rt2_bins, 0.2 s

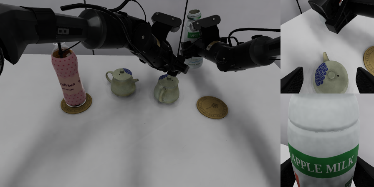R 622 -183 131, 93 19 -30, 25 -95 19, 67. L 483 -80 134, 55 -47 -69, -64 -77 0, 69. Camera 27 4 442, 73 -1 -68, 0 -100 2

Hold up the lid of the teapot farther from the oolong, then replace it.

0 128 128 128 128 128 128 164 128 128 128 128 128 128 75
